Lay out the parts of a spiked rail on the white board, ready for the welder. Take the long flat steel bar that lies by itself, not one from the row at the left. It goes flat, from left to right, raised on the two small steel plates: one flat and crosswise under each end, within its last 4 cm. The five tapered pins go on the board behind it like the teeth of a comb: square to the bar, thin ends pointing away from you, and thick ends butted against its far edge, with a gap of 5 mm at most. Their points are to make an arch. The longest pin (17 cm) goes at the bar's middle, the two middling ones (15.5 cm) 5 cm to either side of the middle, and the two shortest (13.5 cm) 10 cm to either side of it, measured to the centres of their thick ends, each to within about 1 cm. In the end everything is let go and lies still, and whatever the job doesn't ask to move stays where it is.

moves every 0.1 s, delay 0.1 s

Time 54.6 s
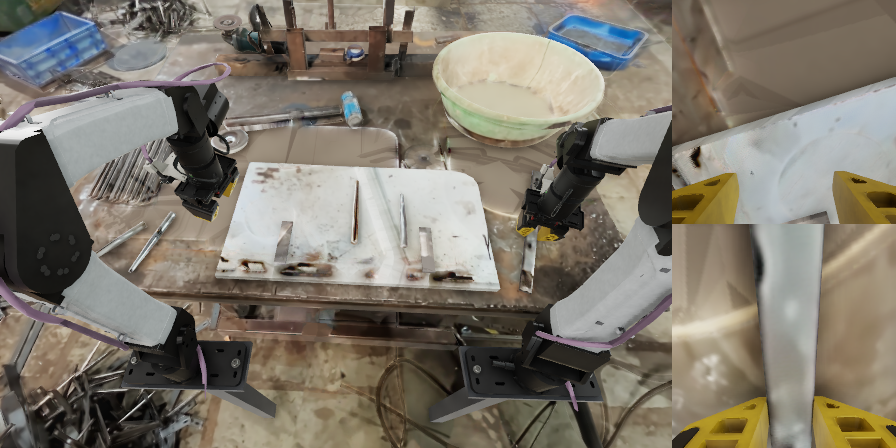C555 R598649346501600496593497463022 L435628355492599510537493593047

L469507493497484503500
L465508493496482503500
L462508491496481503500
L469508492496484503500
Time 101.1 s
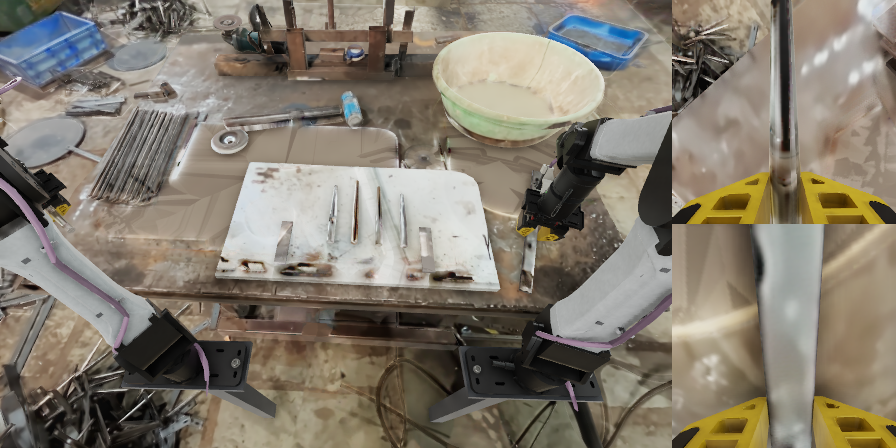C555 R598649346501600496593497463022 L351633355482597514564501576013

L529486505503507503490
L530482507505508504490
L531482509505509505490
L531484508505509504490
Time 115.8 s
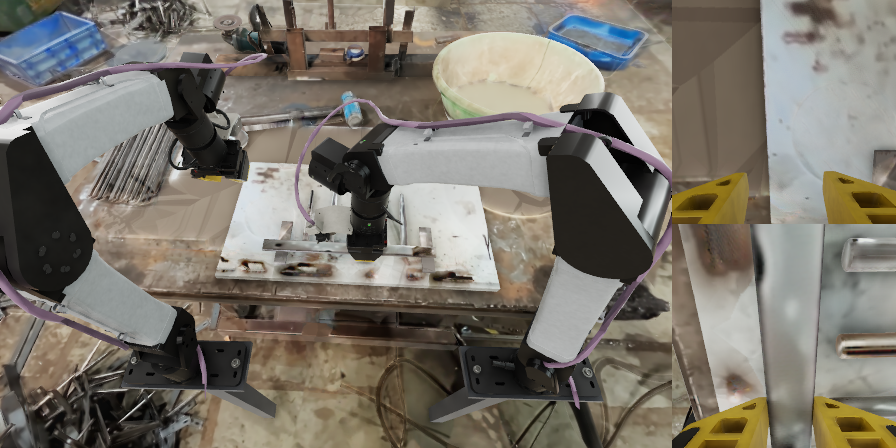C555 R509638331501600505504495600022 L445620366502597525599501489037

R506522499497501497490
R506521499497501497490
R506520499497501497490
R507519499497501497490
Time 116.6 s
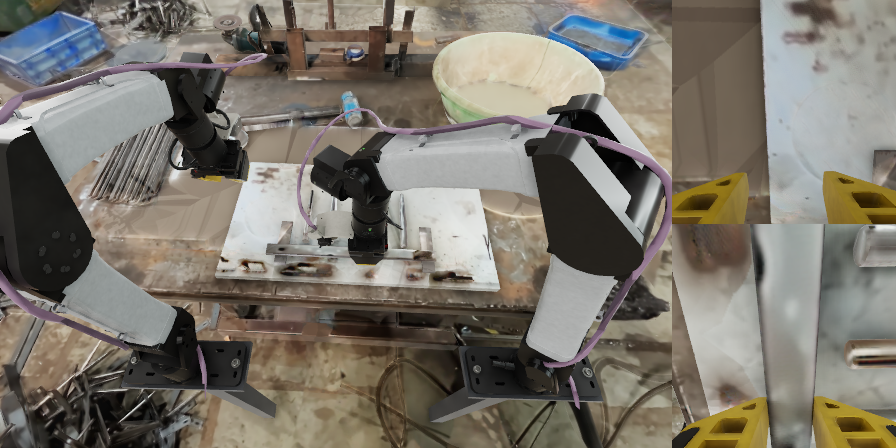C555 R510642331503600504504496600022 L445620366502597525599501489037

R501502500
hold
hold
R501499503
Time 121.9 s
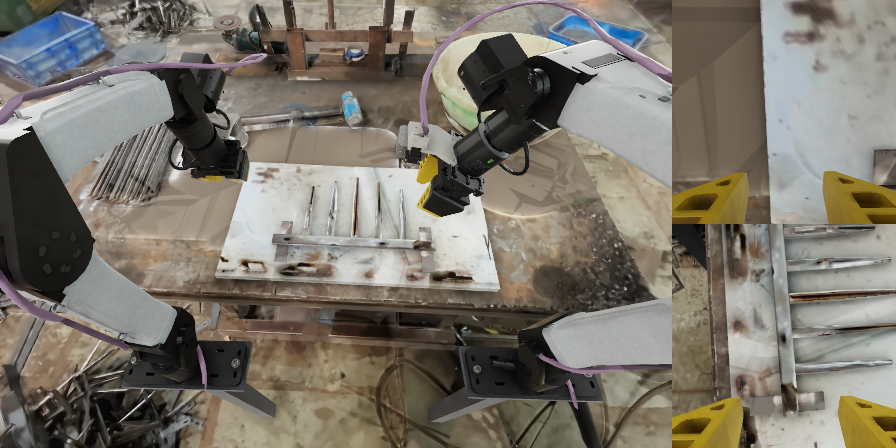C555 R531603336451586511513494599050 L445620366502597524599501489037

R498498490498495505500
R497499491499496504500
R497500492499497503500
R498500493499497503500
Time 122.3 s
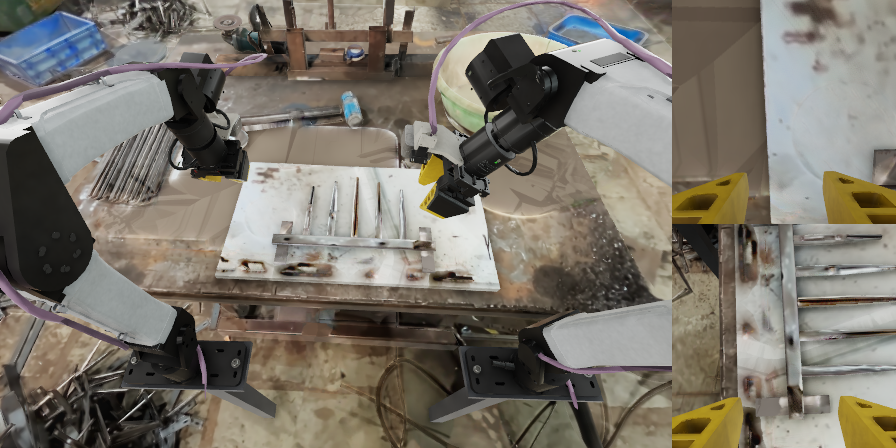C555 R531602335448585509510496599050 L445620366502597524599501489037

R498500494499498503500
R498500495499498502500
R499500497
hold
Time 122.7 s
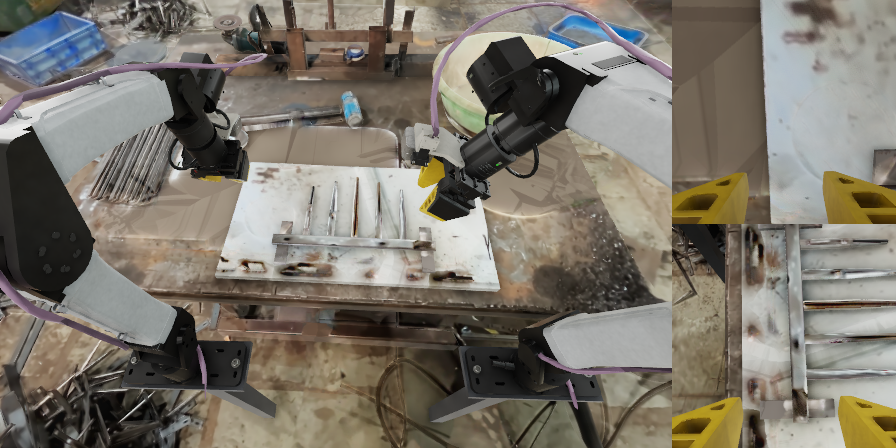C555 R531602333446584507509497600050 L445620366502597524599501489037

hold
hold
hold
hold
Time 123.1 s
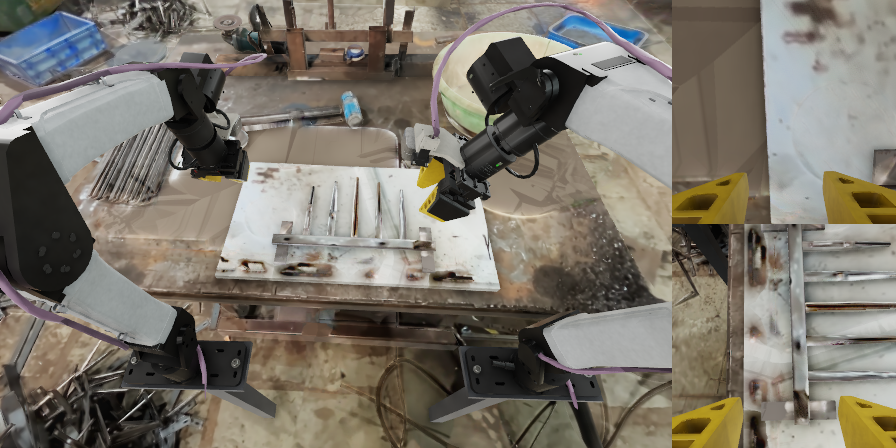C555 R531602333446584507508497600050 L445620366502597524599501489037

hold
hold
hold
hold
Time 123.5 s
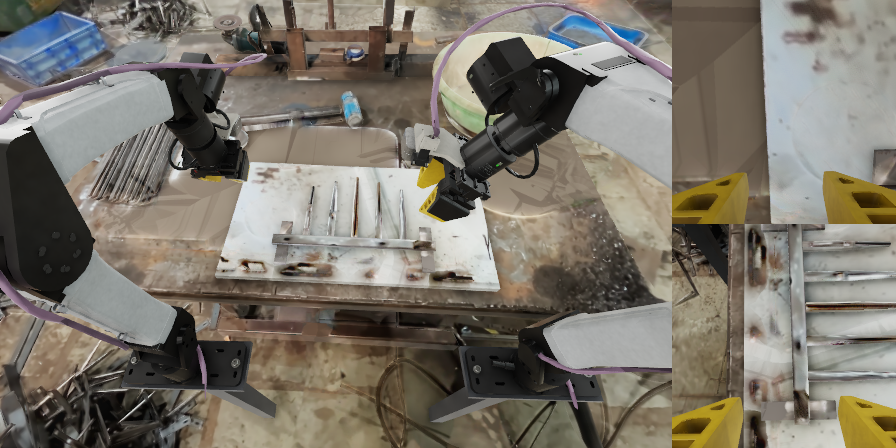C555 R531602333446584507508497600050 L445620366502597524599501489037

hold
hold
hold
hold
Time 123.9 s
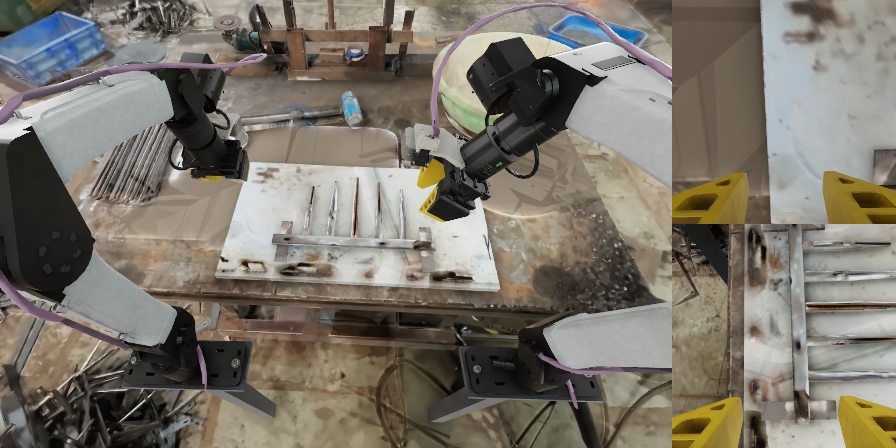C555 R531602333446584507508497600050 L445620366502597524599501489037

hold
hold
hold
hold
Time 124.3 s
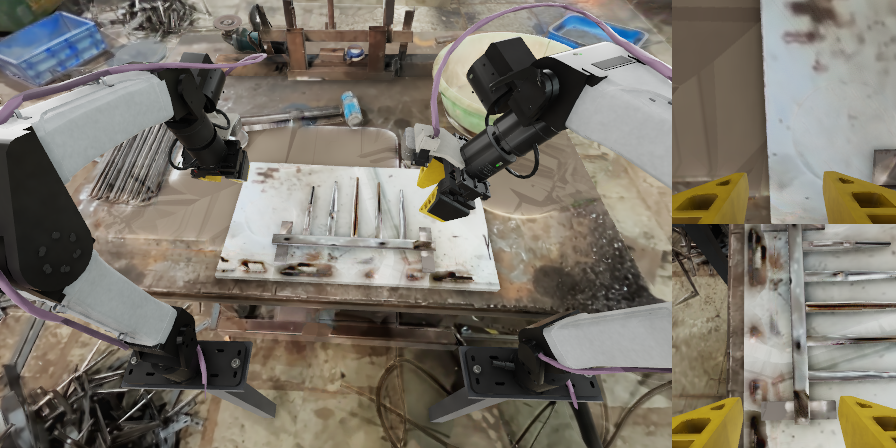C555 R531602333446584507508497600050 L445620366502597524599501489037

done
